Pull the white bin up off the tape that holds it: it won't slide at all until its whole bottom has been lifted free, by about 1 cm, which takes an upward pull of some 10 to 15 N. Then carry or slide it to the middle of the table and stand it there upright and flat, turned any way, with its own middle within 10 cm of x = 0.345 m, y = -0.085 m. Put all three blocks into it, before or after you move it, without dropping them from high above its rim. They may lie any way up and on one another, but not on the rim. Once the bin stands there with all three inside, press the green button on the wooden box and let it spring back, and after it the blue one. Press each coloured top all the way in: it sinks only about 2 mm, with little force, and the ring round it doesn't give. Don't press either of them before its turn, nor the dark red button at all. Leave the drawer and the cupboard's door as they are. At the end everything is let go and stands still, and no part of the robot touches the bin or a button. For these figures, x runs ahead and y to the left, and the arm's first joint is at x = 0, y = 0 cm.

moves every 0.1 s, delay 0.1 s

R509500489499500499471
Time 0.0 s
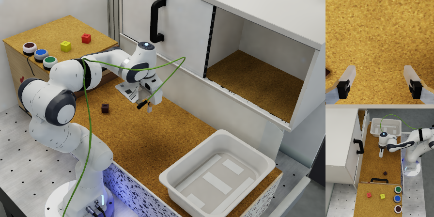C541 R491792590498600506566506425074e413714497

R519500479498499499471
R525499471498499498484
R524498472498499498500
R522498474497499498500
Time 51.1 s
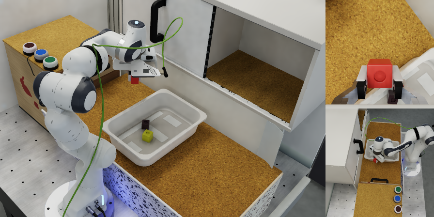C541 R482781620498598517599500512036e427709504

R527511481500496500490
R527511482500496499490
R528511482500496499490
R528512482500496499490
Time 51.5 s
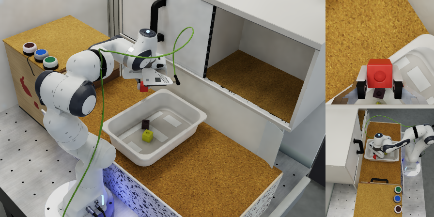C541 R493786612497598518598500517036e429709503

R528513482499496500490
R527516484499496500490
R526518486499497500490
R523524488500497499490
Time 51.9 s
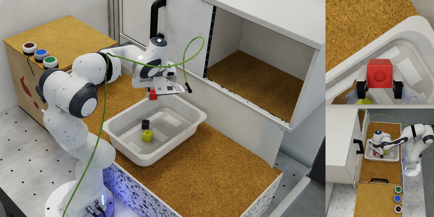C541 R504792605495598517597501522036e431709504

R520528490
R513532494500498499490
R509531496
R504518499
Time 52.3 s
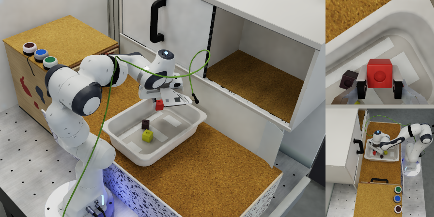C541 R509804601496598517597500525036e434708507

R502514501
R501514501
R501517501
R501515501
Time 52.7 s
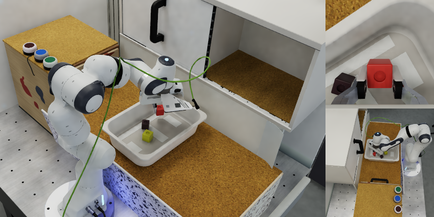C541 R510811601496598517597500525036e436707510

R500509502
R500509501
R501508502
R501507502
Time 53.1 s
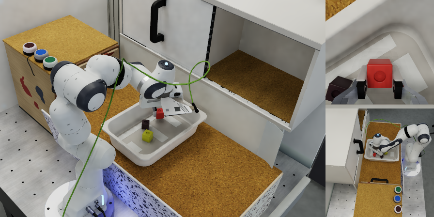C541 R510814601496598517597500525036e437707512

R500507502
R500508501
R500508501
R501504501
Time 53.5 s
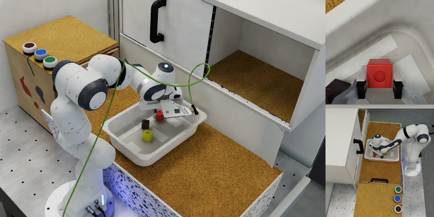C541 R510817600496598517597500525036e438707513

R500501502
hold
hold
hold
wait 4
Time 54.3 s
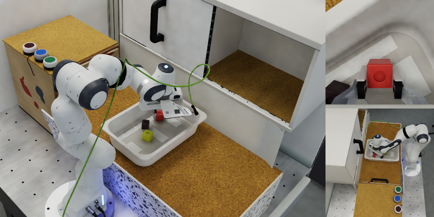C541 R510817601496598517597500525036e438707513

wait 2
R500500500500500500522
R500500500500500500522
R500499500500500500520
R500498500
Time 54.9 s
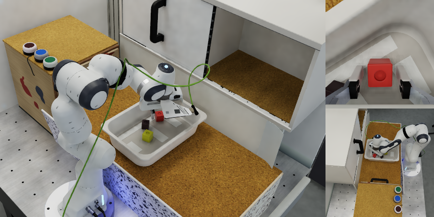C541 R510817601496598517597500525057e438707513

R500483500
R500469499
R492452499
R484447498499500500500
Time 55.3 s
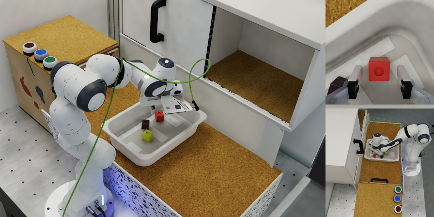C541 R510806601496598517597500525057e435708508

R469452501
R461458501498500500500
R454467502498500500500
R453468502498500499500
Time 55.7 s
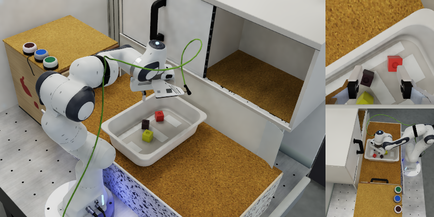C541 R495788603496599515597500525057e426711498

R452468502498500499500
R452468502
R453468503498501500500
R453468503
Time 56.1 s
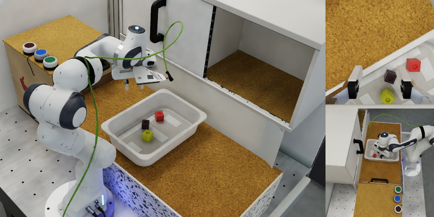C541 R475775604497599513597500525057e421714491

R451468503498500500500
R452468502
R458473502498500500500
R464477503
